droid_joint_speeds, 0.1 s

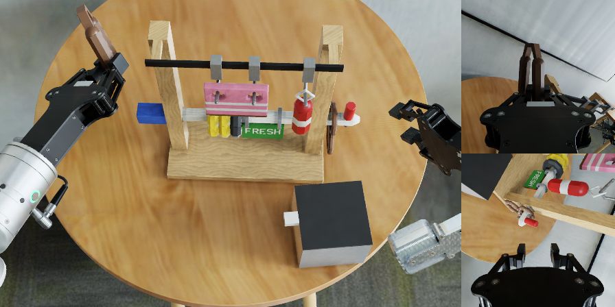R joints 68 65 -85 -104 -24 1 20, 532 -182 191, 67 47 -57, 36 47 81, 32. L joints -13 43 25 -107 -74 8 10, 556 157 275, 89 -44 -13, -32 -80 51, 16. Camera 150 3 877, 45 3 -89, 2 -100 -2

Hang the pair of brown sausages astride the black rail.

[0.00, 0.00, 0.00, 0.00, 0.00, 0.00, 0.00, 0.54, -0.18, 0.09, 0.39, 0.00, 1.14, -0.53, -0.50, 1.00]
